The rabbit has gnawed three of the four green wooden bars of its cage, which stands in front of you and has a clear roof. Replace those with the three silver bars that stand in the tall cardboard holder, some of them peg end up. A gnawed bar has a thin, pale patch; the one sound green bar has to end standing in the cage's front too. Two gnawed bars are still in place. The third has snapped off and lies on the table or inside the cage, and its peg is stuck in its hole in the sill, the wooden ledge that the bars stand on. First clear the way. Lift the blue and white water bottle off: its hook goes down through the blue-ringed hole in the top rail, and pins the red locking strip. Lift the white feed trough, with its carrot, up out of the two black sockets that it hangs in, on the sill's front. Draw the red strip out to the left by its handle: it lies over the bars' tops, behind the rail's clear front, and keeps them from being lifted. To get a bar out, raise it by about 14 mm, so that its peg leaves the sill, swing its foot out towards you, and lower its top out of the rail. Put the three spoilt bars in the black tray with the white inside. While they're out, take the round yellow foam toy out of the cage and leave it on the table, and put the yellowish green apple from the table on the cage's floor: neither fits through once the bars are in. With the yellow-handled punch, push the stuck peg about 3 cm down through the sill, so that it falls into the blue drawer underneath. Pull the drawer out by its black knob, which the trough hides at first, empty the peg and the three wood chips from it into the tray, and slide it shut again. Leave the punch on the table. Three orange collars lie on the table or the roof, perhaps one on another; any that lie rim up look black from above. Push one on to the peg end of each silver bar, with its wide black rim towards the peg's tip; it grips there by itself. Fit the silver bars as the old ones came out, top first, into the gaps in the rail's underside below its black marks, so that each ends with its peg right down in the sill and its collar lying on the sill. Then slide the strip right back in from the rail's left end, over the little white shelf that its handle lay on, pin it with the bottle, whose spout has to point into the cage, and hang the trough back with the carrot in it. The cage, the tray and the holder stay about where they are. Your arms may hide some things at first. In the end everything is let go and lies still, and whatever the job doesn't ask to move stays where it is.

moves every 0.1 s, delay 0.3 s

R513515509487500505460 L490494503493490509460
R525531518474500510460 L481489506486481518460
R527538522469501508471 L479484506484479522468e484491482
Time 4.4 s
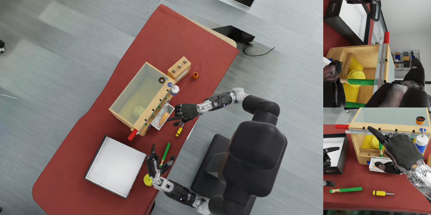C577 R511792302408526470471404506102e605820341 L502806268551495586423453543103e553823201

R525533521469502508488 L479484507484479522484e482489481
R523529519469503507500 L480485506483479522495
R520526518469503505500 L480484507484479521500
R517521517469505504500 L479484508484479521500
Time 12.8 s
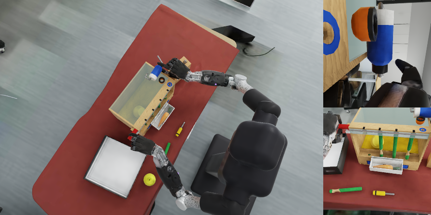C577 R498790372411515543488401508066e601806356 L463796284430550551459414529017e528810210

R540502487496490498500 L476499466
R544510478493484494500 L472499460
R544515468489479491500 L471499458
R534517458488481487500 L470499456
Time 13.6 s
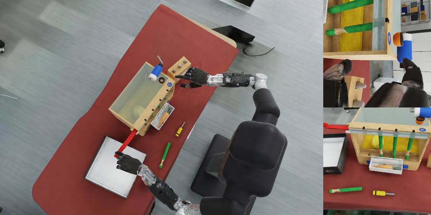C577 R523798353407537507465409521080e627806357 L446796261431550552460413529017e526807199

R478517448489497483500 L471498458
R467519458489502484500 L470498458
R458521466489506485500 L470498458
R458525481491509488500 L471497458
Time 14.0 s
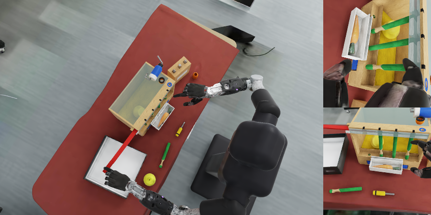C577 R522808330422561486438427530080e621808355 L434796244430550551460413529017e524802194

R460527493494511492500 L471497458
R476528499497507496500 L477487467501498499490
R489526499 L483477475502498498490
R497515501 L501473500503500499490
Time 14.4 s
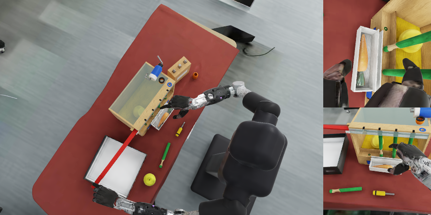C577 R506819319435574483429448547080e601814349 L421796226430550551460413529017e519795192

R499502501e501506493 L517476521503500499490
R499496501e500504494 L530489540
R499496500 L536500549
R499496501 L538504554
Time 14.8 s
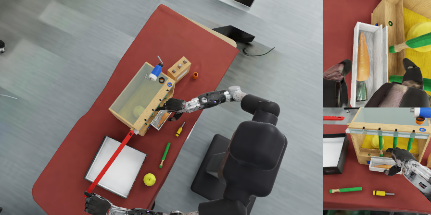C577 R501829319436576484429450550080e598817344 L418787222431550552457414526017e516790191

R499496501 L538503553
R499496501 L538502553499501500490
R499496501 L538503553
R499497501 L538502554
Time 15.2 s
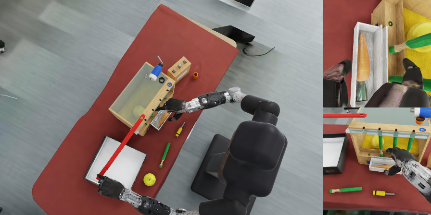C577 R501829318436575484429450550080e598818342 L433785241430550552457413525017e521799193

R499498501 L538501554
L538499554
L538499554500501501490
Re500503495 L529504540498501502490
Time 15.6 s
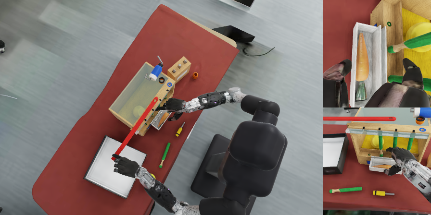C577 R501828319436575484429450550080e598818342 L448787263430551551457414526017e524804199

Re500504495 L519508526497502502490
L508510512
L503509505
L501506501
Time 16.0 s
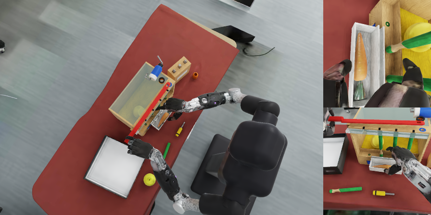C577 R501828319435575485430449550080e598819342 L461788281430550551458413528017e524807208

L500503500
hold
hold
hold
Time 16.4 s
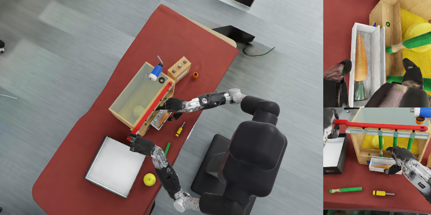C577 R501828319435575485430450550080e598819341 L463790283430550551459414529017e525808209

R500505500
R500510500
R500512501
R500512501
R500512500
R500512500
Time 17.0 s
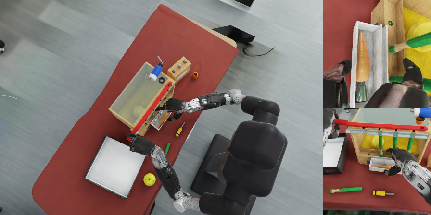C577 R501830319435575484430450550081e598820340 L462790283430550551459414529017e525808209

R500507500
R500502500
hold
hold
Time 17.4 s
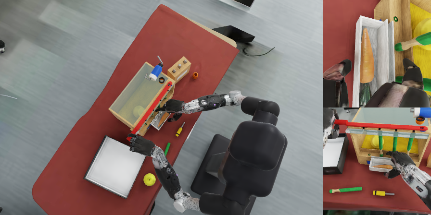C577 R501835319435575484430450550081e599821339 L462791283430550551459414529017e525808209

R500500500500501500460 L500500500500500500530
R500500500500501500460 L500499501500500500530
R500500500500500500460 L500499500500500500516
R500500501500500500460 L500500500500500500505
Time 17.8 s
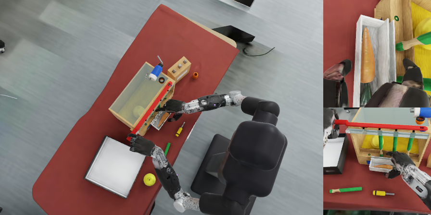C577 R501835319436575484430450550073e599821339 L462791283430550551459414529018e525808209

R499496501499500498460 L508495495
R499493500497500496460 L515489490
R499486500497500497490 L524498490506503500500
R499482500498500498490 L530510492513506499500
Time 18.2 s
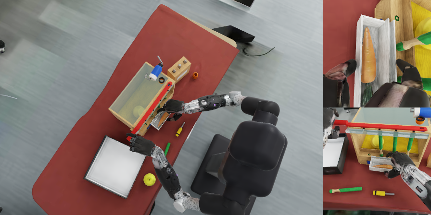C577 R501835319436575484429451551064e599821339 L463790283430550551459414529034e526808208

R507483494 L534528496521510495500
R516486489 L534538500526514493500e559536497
R530494496499501500490 L533540500526516488500
R539499506 L531535498525516485500
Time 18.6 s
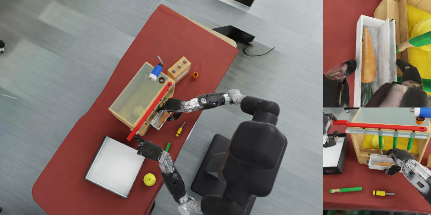C577 R502830318440578482427456552064e598820341 L474791280434542562460410519034e533813203

R543505524499502500490 L526528498521516483500
R544507538498503501490e556501501 L522525499519517481500
R544506544498503502490e556497499 L516518504517516478500
R543505545498504501490 L511515508514514475500
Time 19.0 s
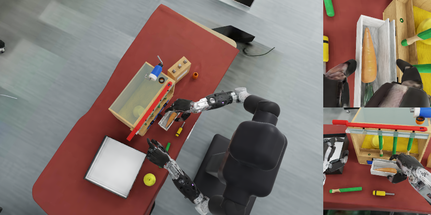C577 R514827318439577481428456554064e609820343 L487805281459523589447415497034e554824202

R541503547499505501490 L504510516511513473500
R540501547499505501490 L498508522509512472500
R539500548499505500490 L491504532508508471500
R537499550499506500490 L486504539506506469500
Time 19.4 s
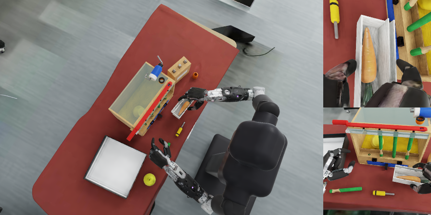C577 R533829336436575481431456558064e631817344 L494813283487509599420440495034e559825205

R535498551500507500490 L484502545504504472500
R534498552500508499490 L483501547503501475500
R531497554500509499490 L491498542502501486500
R529497555500510499490 L498496536501501496500
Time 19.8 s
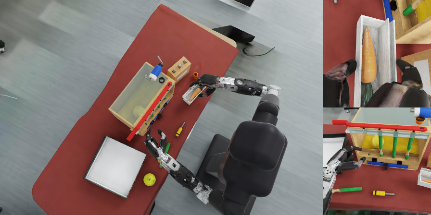C577 R548829356434574484436457564064e646810343 L489816296500503600402482500034e554824217

R525498557500512499490 L499497519
R522499558500514498490 L500497506
R516500559501516498490
R512501559501518499490
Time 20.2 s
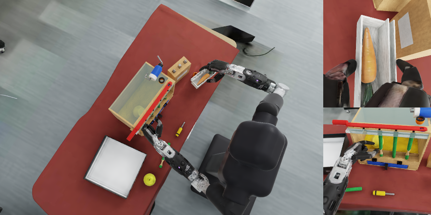C577 R561828379434574493445458572064e652805344 L486817312501501600400500501034e548820230

R505505560502522498490
R499508561502524497490
R490513555502525498490
R485518551503526498490
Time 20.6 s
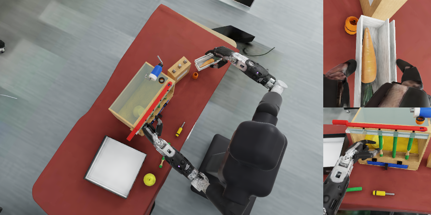C577 R568829404437577511464459584064e647804348 L486816312501501600400500501034e548820231

R488523528502515499490
R495525509501504500490
R499520501
R499513501
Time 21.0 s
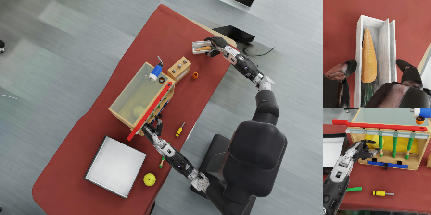C577 R565836425448578534493456590064e634807353 L486816312501501600400500501034e548820231

R498505501
hold
hold
hold
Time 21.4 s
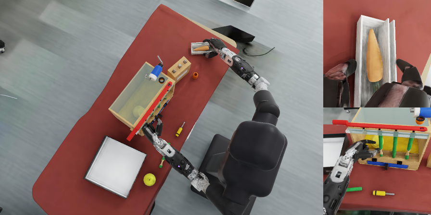C577 R565843427448578536495456590064e629809353 L486816312501501600400500501034e548820231

L500500507501500500496
L500500513
L501500515
L500499515
L500499509
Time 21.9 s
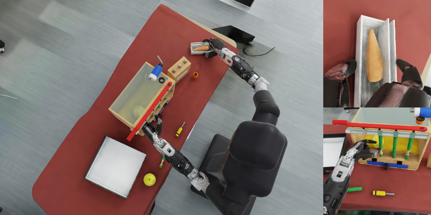C577 R564843427448578536495456590064e629809353 L486816314501500600400500501034e547819232

L500499503
hold
hold
hold
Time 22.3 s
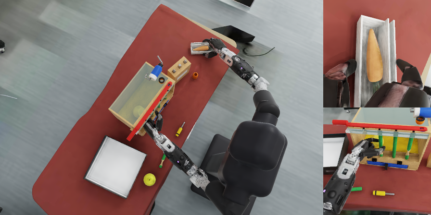C577 R564843427448578536495456590064e629809353 L486816319502500600400500502034e546818236

L499500500500500500465
L500500500500500500465
L500500500500500500492
L500500500500500500491
L500500499500500500491
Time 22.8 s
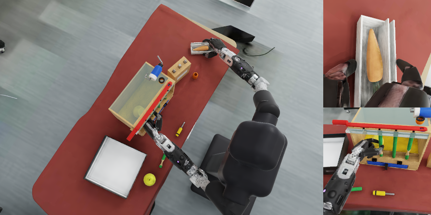C577 R564843427448578536495456589064e629809353 L486816319501500600400500501014e546818236

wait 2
L500496500
L500492500
L500490500
L500489500
L500493500
L500497500
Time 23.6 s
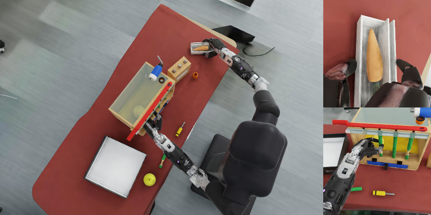C577 R564843427448578536495456589064e629809353 L486815319501500600400500501014e546818236

hold
hold
R501500500500500500527 L502500499497500496491
R501500500500500500527 L505500497494500492491
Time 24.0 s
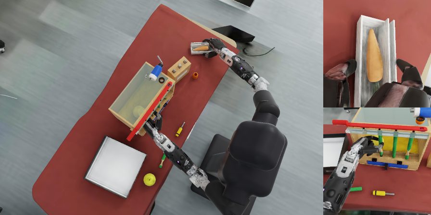C577 R564843427448578536495456590064e629809353 L486813319501500600400500501014e546817236

R501500500500500500517 L506502496494500491491
R501501499499500500506 L506504496494500491491
R501490499 L506510496494500492491
R501478499 L506514496494500492491
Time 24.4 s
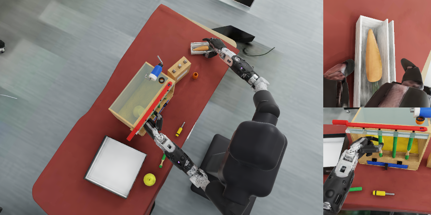C577 R564843427448577536496455589076e629809353 L487813318501506600400508501014e546818235

R498468493504499500500 L510516493496500494491
R496467484507499501500 L513515491
R490474466510498504500 L523510483
R485479453513497506500 L531504475499501500491
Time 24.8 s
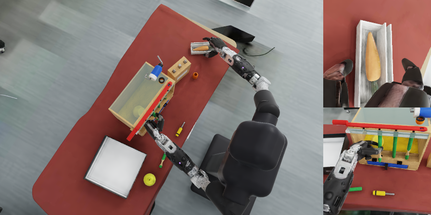C577 R564838426448578536495456590078e631809353 L490816316502514599402519500014e548819234

R482484447511496507500 L505498465496503513491
R481484448510496509500 L476494457493505526491
R480485448507496510500 L464486453489504530491
R479486447505496511500 L465481455486503530491
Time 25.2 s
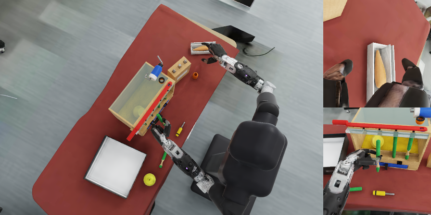C577 R559829410443569545496443582078e638812347 L498818308504515599401516501014e554823227

R477487448504496513500 L465481456481502529491
R477488449502496514500 L464485456478500526491
R476489450500496515500 L462493459475499523491
R474490450498496516500 L460502462472498520491
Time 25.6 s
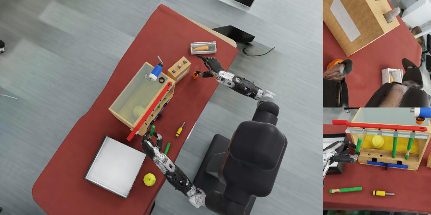C577 R550823388431554548501435576078e639819337 L485813290500533594403475508014e543820210

R471490451496496519500 L456513467471499516491
R470490452495496520500e475517462 L454521469470499514491
R468493454493497521500 L454527473472500511491
R465495456491497523500 L454530476473500509491
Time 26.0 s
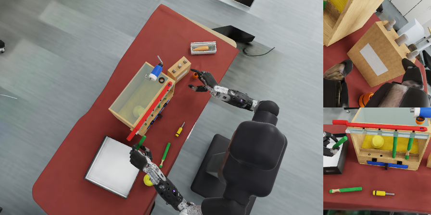C577 R539820366418537543512438577078e634826324 L468812273483564575415452522014e530810197

R462497460489498523500 L455532480475501509491
R461499465488500523500 L456534482477502508491
R465499485493500514500 L469535489484501504491
R470500504498500504500 L482534495490501502491
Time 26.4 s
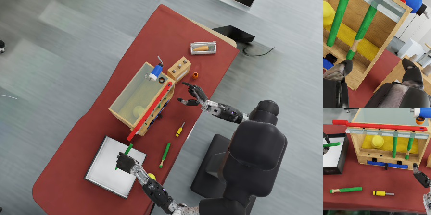C577 R524817347408513536527453584078e621832309 L449824262471585544424452543014e521800198

R485498509 L493533499495501501491
R496498504 L499531501
R501499503 L501518502
R501499503 L501505502
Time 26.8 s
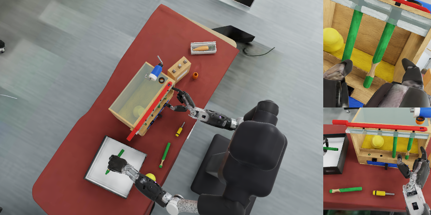C577 R511817341406500535533466588078e608832303 L438839257466590525428457554014e516796208

R501499503
R501499503e499500496
R501498503
R501499502
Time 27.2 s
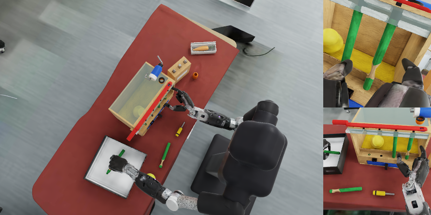C577 R510817341406500535533466588078e607832304 L437845257466591525428458555014e516796212

R502499503
R502499503
R501499503
R501499503
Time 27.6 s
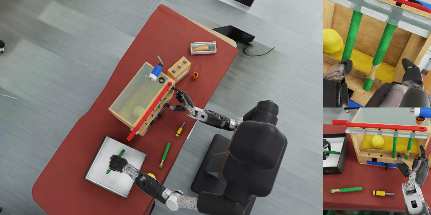C577 R510817341406500535533466588078e606832303 L438845257466591525428458555014e516796212

R502499503
R501499503
R501499503
R501500502500501500460
R501499502500501500460
R502499503500500500479
R502499503
R502500503
R502500503
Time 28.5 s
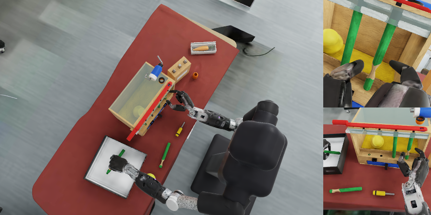C577 R510817341406500535533466588041e606832302 L438845257466591525428458555014e516796212

R501500503
R501500503
R502499503
R502499503
R496499505
R490499508
R487498509
